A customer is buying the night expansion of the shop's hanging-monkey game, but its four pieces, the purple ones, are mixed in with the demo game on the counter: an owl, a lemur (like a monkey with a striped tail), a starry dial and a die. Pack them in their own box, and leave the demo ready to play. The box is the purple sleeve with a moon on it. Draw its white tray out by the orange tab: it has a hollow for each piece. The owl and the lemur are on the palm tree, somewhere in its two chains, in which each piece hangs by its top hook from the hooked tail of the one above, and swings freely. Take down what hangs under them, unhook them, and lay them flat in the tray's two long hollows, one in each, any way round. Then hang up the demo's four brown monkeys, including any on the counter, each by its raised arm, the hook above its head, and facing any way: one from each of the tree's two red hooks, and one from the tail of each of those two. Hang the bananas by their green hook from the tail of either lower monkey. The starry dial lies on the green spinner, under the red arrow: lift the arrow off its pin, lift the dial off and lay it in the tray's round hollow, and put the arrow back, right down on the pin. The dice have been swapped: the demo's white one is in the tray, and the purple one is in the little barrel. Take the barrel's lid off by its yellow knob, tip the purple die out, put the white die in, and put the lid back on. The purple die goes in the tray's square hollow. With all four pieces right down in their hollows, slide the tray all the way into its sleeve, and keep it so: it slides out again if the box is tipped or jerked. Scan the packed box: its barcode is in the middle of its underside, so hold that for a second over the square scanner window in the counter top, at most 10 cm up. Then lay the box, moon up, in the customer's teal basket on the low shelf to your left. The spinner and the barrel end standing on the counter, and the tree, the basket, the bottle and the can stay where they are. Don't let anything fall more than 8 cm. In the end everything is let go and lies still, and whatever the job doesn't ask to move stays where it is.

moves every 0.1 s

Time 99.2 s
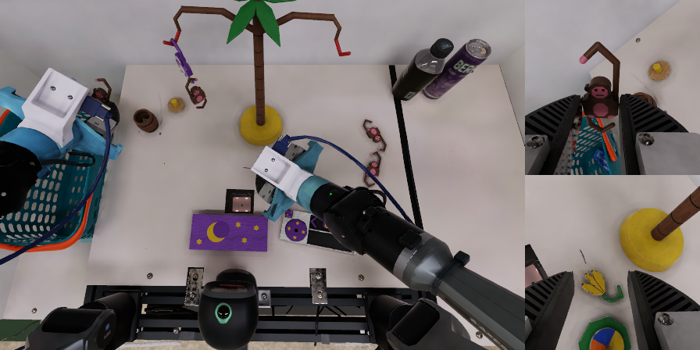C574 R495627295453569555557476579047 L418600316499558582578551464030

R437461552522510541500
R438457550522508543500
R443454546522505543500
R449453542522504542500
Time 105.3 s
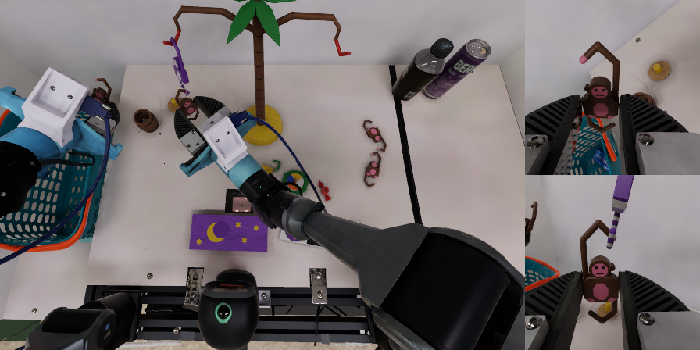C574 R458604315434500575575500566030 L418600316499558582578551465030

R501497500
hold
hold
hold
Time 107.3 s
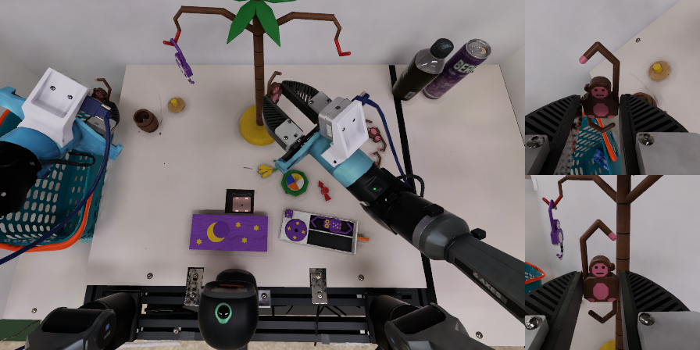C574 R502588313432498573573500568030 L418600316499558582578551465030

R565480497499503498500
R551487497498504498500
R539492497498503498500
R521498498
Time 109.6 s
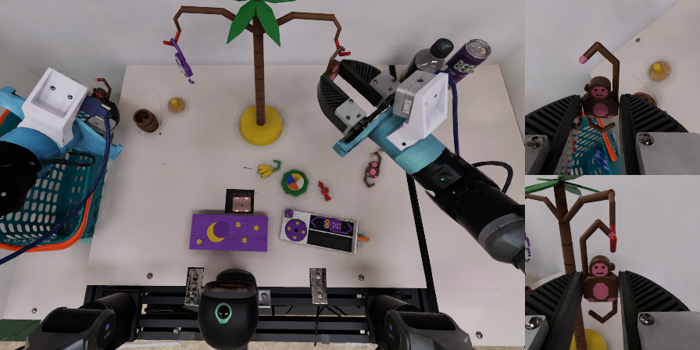C574 R522583318435500576576500565030 L418600316499558582578551465030

R507500508
R504500506
R502499503
R500498502
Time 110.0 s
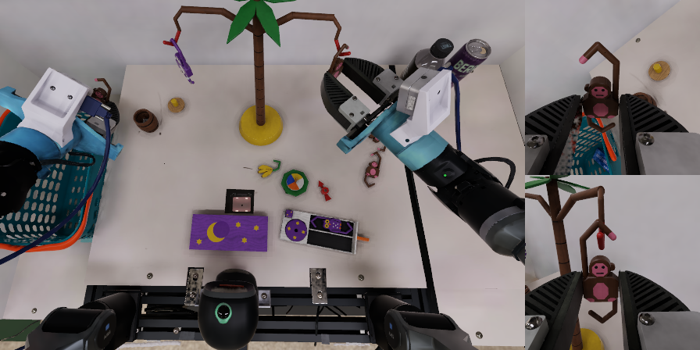C574 R524583319435500576576500565030 L418600316499558582578551465030

R500498502
R500498502
R500498502
R501498501
R501499501
hold
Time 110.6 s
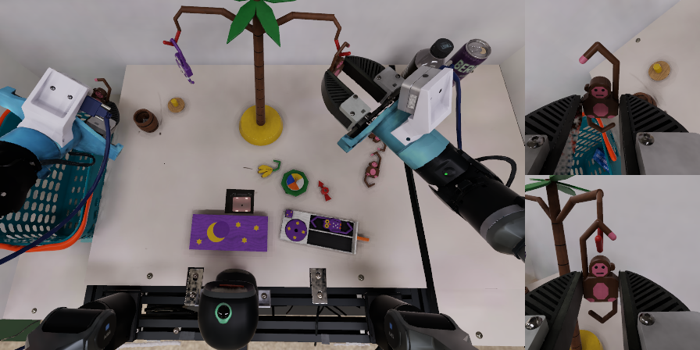C574 R524583319435500576576500565030 L418600316499558582578551465030

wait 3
R500503500
R500506500
R500509500
R500511500
R501509499
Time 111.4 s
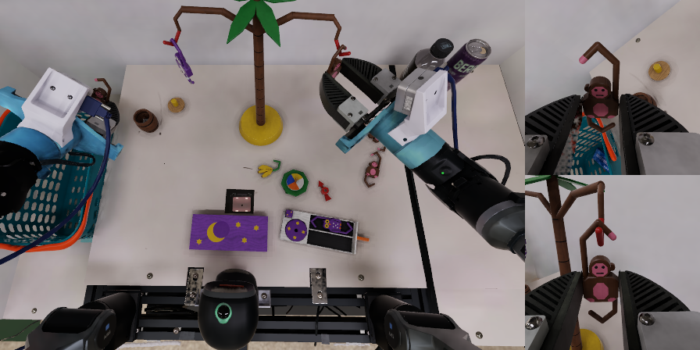C574 R523585320434499575575499566030 L418600316499558582578551465030

R502506499
R501504499500501501518
R501503499500502501518
R502504499499502501512
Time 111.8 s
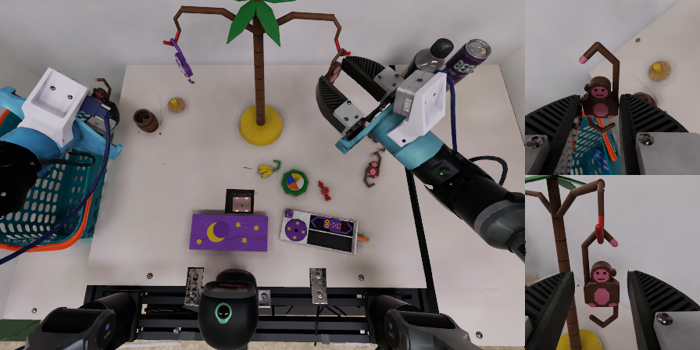C574 R523585320434499575575499566047 L418600316499558582578551465030

R501504499
R500504499
R500502500
hold
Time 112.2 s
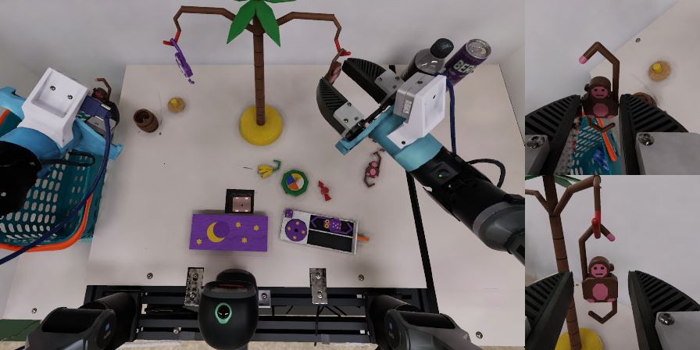C574 R524586319435499576576500565047 L418600316499558582578551465030

hold
hold
hold
hold
hold
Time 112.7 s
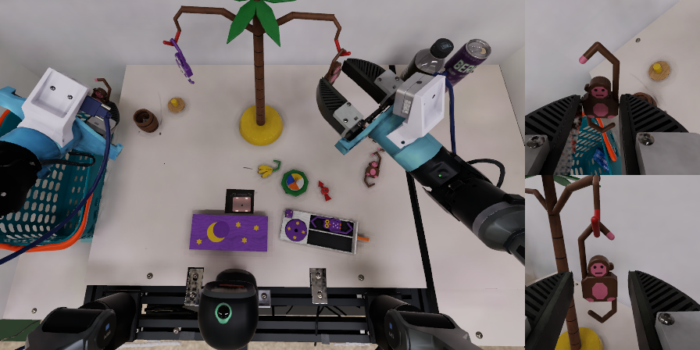C574 R524586320435499576576500565047 L418600316499558582578551465030

hold
hold
R507502490500500499500 L518501496500503497500
R515504480500500498500 L535503492500507494500
R519523478494507491500 L558506486500511489500
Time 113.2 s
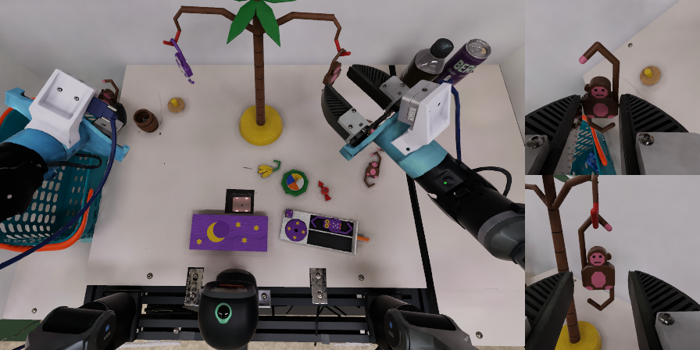C574 R527587316437501577577500563047 L424601315505558581579548462030

R519540479489512485500 L573507482501514487500
R522556494483519479500 L582505480501516485500
R527564508479523475500 L583503481501516484500
R532561518475524475500 L584502485501515484500
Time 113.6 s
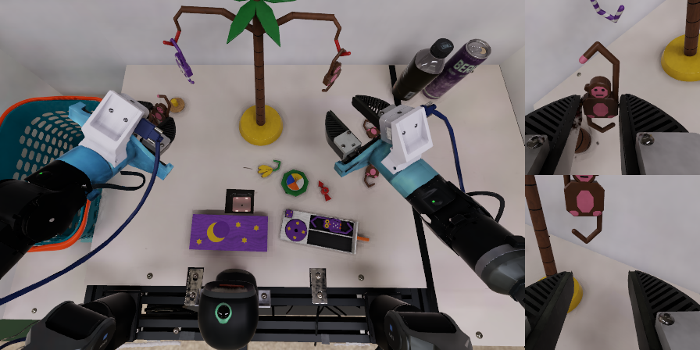C574 R533605314456529585587490548047 L450603309528555579578536448030

R535557521472524475500 L584503490500514483500
R536548522470521477500 L584505495499512484500
R536545520467519478500 L584503499499511484500
R537542516464515482505 L585498503501511483500
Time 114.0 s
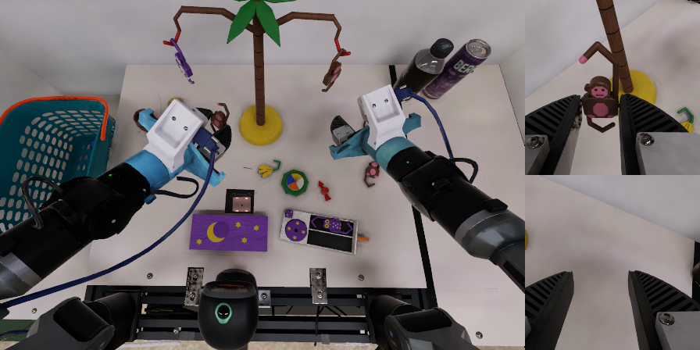C574 R545621321489565575592479532048 L477606308547551572575521437030

R536539512461512485505 L586496503501510483500
R535537507458507490500 L586496503502511483500
R538535504457504493500 L587496502502510483500
R541532500458501497500 L582495502502509483500
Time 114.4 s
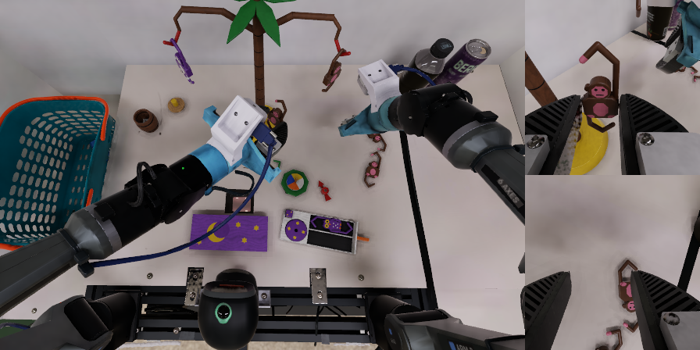C574 R556633324504592539593482533052 L505607310562541567571508430030

R541530496460499501500 L578494502503508484500
R534523494468498503500 L561493502503506487500
R527517494475498503500 L547492501503505490500
R516509496485499502500 L527492500502503493500
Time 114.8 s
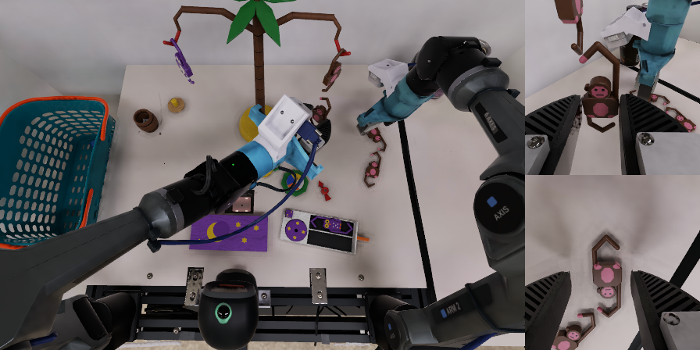C574 R567641323501600505592497539052 L523607312570532564567501426030

R508503498493500501500 L514493499502502496500
R504500500 L507494497502501498500
R504499501 L505495497
R504499502 L505495496
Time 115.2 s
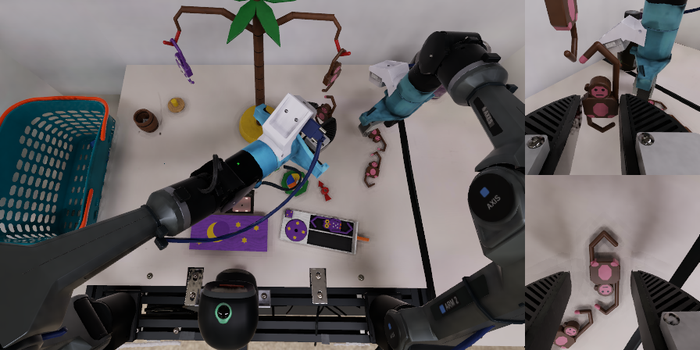C574 R567642323500600501592499539052 L525606312571530564567499426030

R504500502 L505495497
R504500502 L504496497
R503500501 L502497498
L501499499
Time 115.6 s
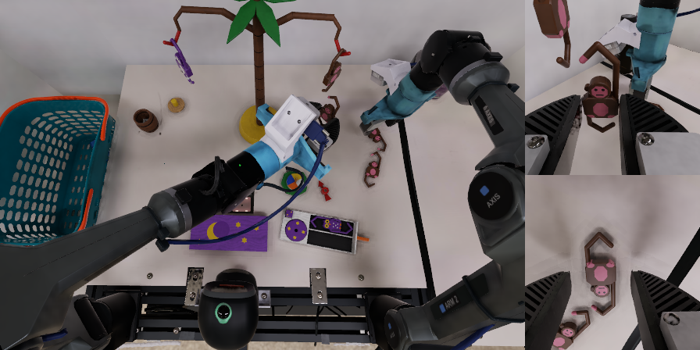C574 R568642323500600501592499539052 L526605311572529563566500425030

hold
hold
hold
R500507499 L503500504
R500513498 L506501508
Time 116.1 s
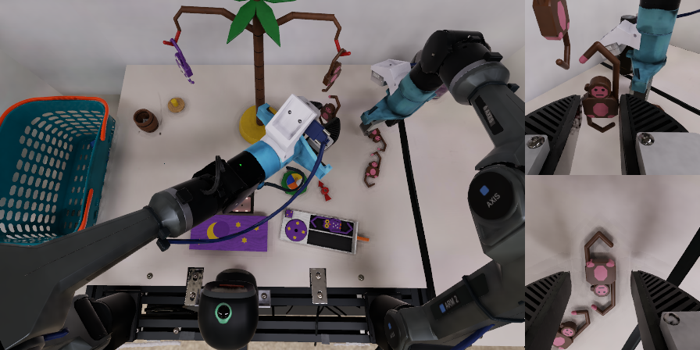C574 R568642323500600501592500538052 L527605312572528564566500425030

R500518498499500500495 L506501510
R500520499499500500495 L503503511
R500515500500500500492 L497504511
R500509500501500500492 L492505511
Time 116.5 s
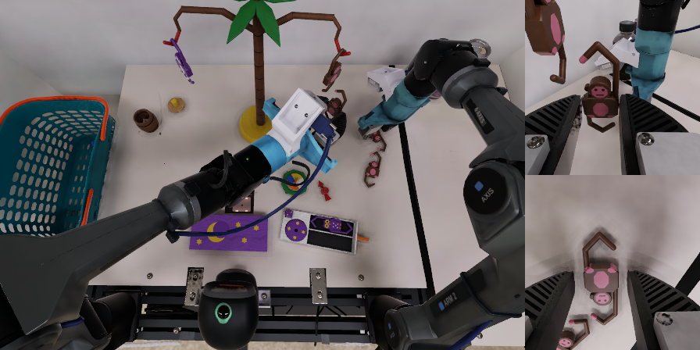C574 R568647322500600499592500538044 L529604314573527563566500425030

R500504501501500500492 L489506512498498502500
R500503501501500500492 L488505512498498502500
R500502501501500500492 L489507511
R500502501501500500492 L489508511
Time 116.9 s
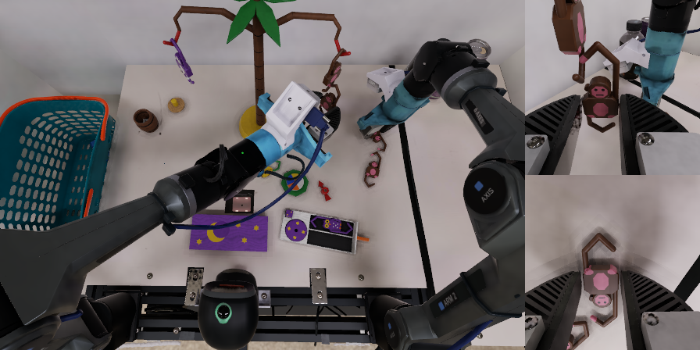C574 R568647322500600500592500538032 L526604317572527564566500425030

R500502500501500500492 L492507508
R500502500500500500492 L494506505
R500501499500500500495 L496504504
R500501499500500500495 L496504503
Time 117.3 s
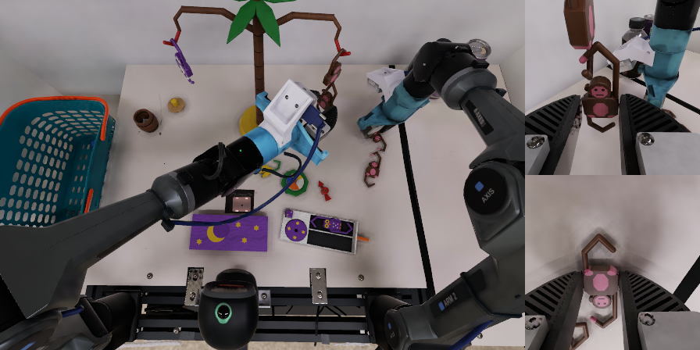C574 R568647322500600500592500538030 L525605318572528564566500425030

R500501500500500500506 L496504503
L496503503
L497503503
L498503502
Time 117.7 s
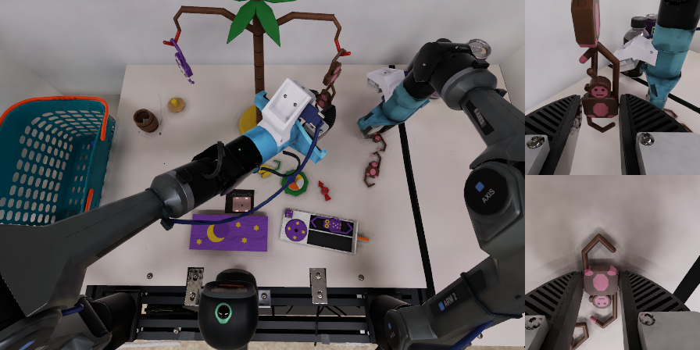C574 R568647322500600500592500538030 L525606318571528564567500426030

L499502501
hold
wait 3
R500495499 L499503500
R500489499 L499506500
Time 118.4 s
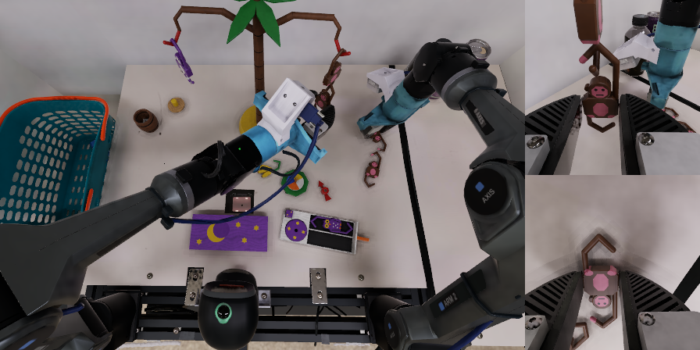C574 R568647322500600500592500538030 L525606319571529564567500426030

R500485499 L498509500
R500482499 L498510499
R500483501 L498507499
R500484501 L499504498
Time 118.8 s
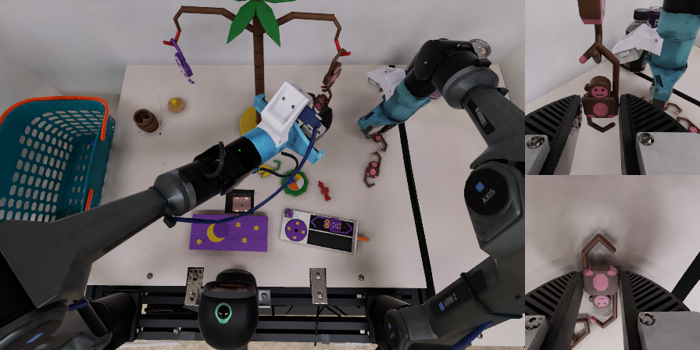C574 R568646322500600499592500538030 L524609319571530564567500426030

R500486502 L500501499501501499518
R500487502 L500500498501501499518
R500487502 L500501498500501499512
R500487502 L500502498
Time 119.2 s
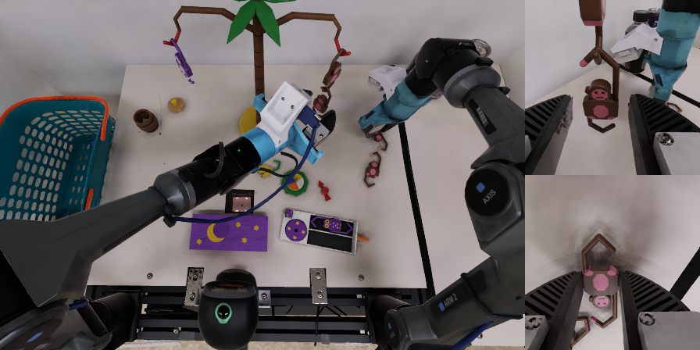C574 R568645322500600500592500538030 L524609319571529564567499425047

R500489502 L499502499
R500493501 L499501499
R500497500
hold
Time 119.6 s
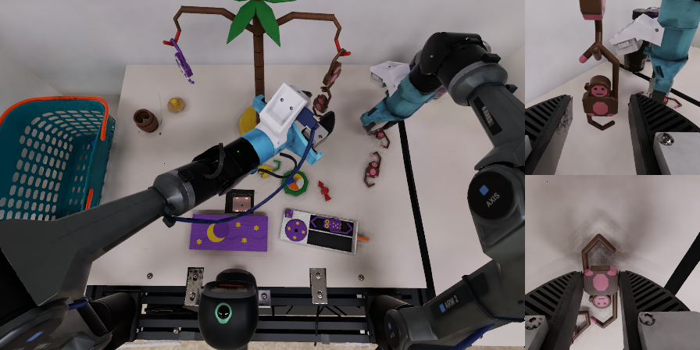C574 R568642323500600500592500538030 L524609319572529563566499425047

hold
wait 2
R492491488500498500500 L490500492500499500500
R484482476501496500500 L479500484
R472476458501492501500 L458496479497495503500
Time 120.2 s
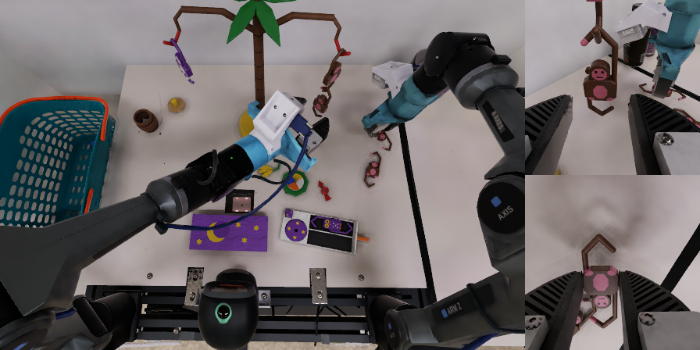C574 R566638318500600501592499540030 L520611315571531563567499426047

R463475447501490501500 L442489480495492505500
R459480443501489502500 L429486482493489506500
R457484445502489503500 L422489482491487508500
R455489451503489504500 L420493480490486508500
